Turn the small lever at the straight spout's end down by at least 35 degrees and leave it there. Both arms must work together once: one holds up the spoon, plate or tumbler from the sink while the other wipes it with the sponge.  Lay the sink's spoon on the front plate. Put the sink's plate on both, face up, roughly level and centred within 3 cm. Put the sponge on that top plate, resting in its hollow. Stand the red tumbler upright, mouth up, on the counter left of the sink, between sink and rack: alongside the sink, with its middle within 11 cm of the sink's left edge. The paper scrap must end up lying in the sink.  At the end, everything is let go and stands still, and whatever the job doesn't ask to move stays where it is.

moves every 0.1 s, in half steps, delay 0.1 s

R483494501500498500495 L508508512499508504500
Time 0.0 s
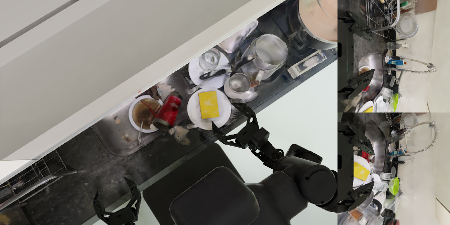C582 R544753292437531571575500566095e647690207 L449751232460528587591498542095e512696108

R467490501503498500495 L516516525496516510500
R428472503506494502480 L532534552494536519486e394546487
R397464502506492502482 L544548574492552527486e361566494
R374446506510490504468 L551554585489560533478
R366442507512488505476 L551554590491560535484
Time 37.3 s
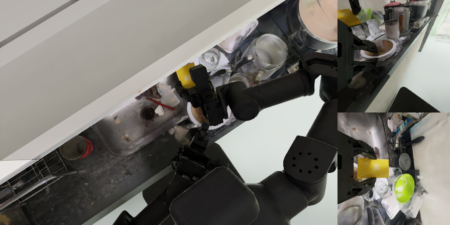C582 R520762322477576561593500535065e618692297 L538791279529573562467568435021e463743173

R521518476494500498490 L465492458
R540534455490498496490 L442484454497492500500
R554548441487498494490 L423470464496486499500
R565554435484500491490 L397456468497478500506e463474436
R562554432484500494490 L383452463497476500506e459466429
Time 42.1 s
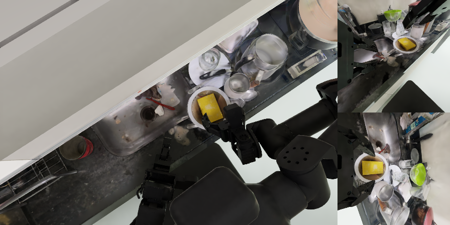C582 R545767295479574563595499533088e634691285 L500776262513577563484564425029e446731151

hold
hold
hold
hold
hold
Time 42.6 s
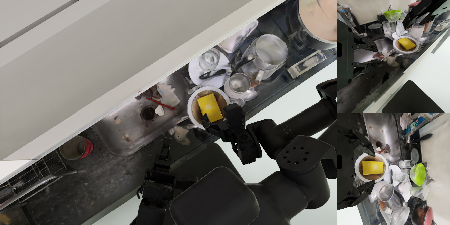C582 R546767295479574563595500533088e634691285 L500776262513577563484564425029e446731151

hold
hold
hold
hold
hold
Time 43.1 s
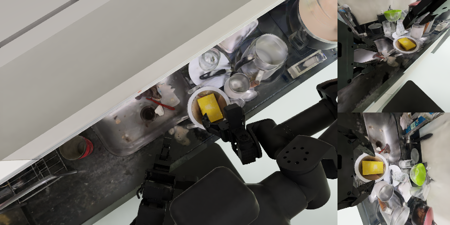C582 R546767295479574563595500533088e634691285 L500776262513577563484564425029e446731151

done
